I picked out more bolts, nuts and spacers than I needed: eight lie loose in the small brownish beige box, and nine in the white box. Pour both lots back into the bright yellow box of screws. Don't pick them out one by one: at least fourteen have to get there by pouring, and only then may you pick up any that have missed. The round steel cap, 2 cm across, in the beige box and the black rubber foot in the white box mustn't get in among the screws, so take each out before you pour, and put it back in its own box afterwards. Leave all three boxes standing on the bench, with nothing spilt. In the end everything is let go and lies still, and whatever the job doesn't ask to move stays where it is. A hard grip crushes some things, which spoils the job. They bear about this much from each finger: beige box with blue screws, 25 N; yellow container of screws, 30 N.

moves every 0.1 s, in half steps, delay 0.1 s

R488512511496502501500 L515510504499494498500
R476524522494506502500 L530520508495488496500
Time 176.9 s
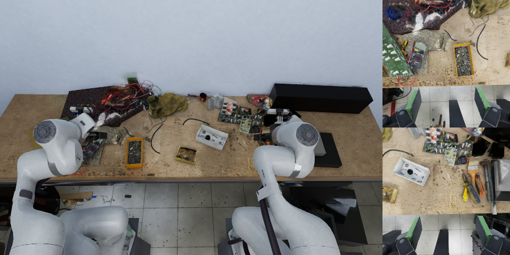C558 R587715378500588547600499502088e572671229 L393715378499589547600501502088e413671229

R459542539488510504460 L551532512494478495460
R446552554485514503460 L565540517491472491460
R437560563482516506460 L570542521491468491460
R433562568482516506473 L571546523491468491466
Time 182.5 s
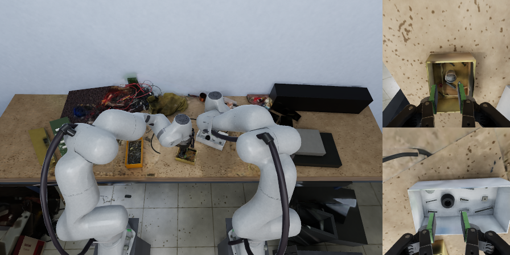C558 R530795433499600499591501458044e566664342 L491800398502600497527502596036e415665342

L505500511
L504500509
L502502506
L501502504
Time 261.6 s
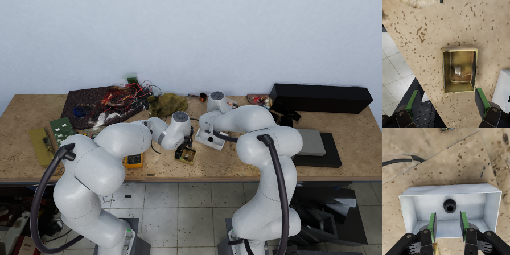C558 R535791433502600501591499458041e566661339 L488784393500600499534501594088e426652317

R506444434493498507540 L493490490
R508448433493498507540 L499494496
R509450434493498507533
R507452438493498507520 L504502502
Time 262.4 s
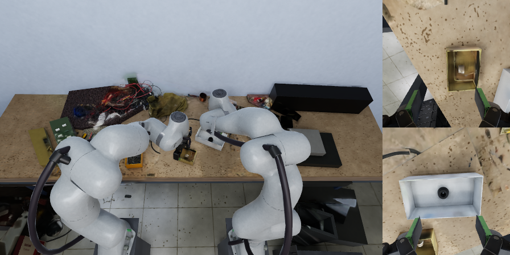C558 R537783427502600501591499458088e566656330 L487783391501600499535501594088e425651315

R504466448495498506500 L502504503
R502466449495498506500 L502504503
R502470452495498506500 L502504503
R500474456493498507500 L502504503
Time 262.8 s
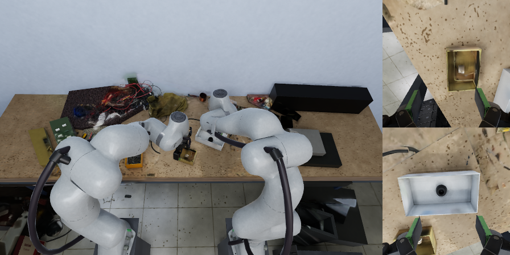C558 R537781426502600501591498458088e567654328 L487783391501600499535501594088e425651315

R499478458494498509500 L502504503
R498482460494498509500 L502504503
R499482461494496509500 L502502503
R499482461495496506500 L504502505
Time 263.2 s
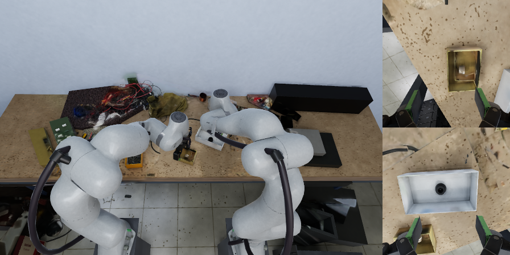C558 R537781424501600500591499458088e567653326 L487783391501600499535501594088e425651315

R501480467496496505500 L504500505
R501482477 L504500505
R501488487 L502500503
R499496496
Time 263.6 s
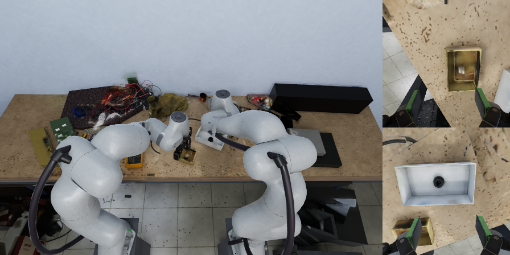C558 R537778421499600499591500459088e567652323 L487783391501600499535501594088e425651315

R498504501
R496506505
R497506507
R496506508
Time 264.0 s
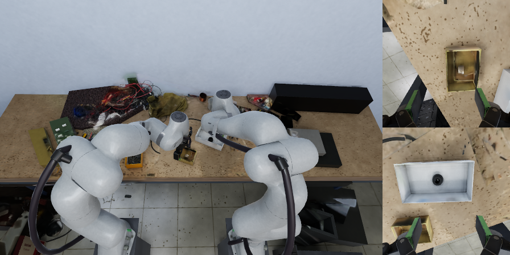C558 R538778419499600499591500459088e567651322 L487783392501600499535501594088e425651316

R496506508
R496506508
R496506508
R496506508
R496506508
R497504510
R497502510
R497500507
hold
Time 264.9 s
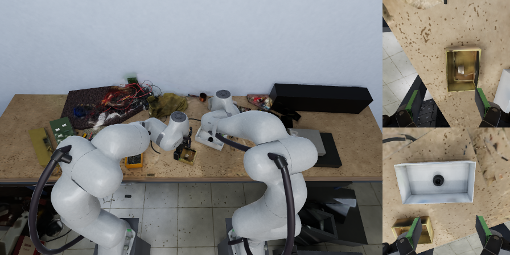C558 R537778420499600498591500459088e567652323 L487783392501600499535501594088e425651316

hold
hold
hold
hold
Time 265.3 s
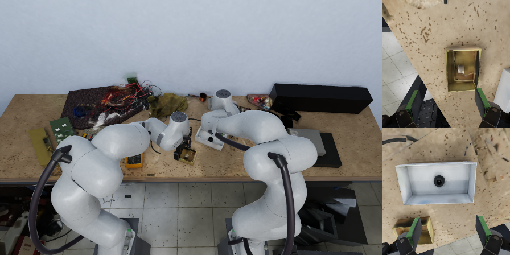C558 R537778421499600499591501459088e567652323 L487783392501600499535501594088e425651316

hold
hold
hold
hold
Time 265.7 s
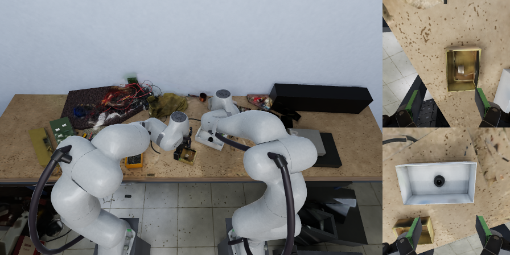C558 R537778421499600499591501459088e567652323 L487783392501600499535501594088e425651316

hold
hold
hold
hold
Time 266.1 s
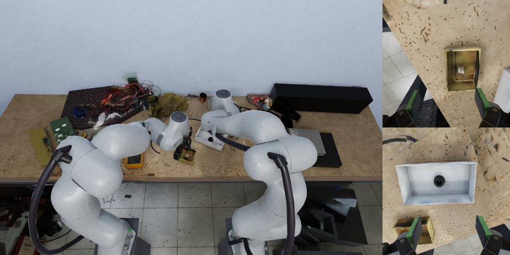C558 R537778421499600499591501459088e567652323 L487783392501600499535501594088e425651316

hold
hold
hold
hold
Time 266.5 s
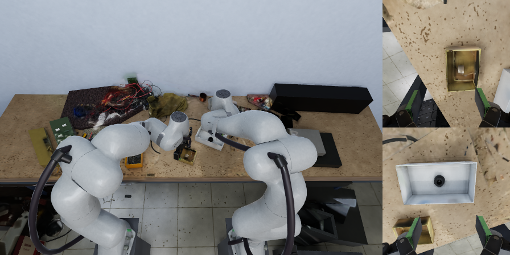C558 R537778421499600499591501459088e567652323 L487783392501600499535501594088e425651316

done
